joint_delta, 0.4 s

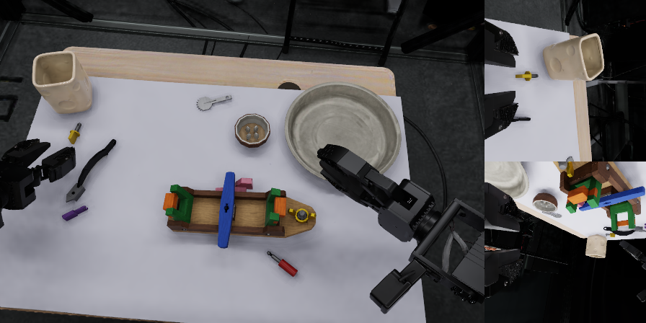R joints -101 -82 133 -139 31 14 -10, 415 -92 203, 62 75 -24, 5 27 96, 26. L joints -72 97 -102 -120 83 4 15, 458 404 85, 79 -12 -61, -16 -99 -2, 34. Camera 155 21 759, 41 3 -91, 7 -100 0

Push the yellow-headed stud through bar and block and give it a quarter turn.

R500500500500500500500499 L504491492509510487505501
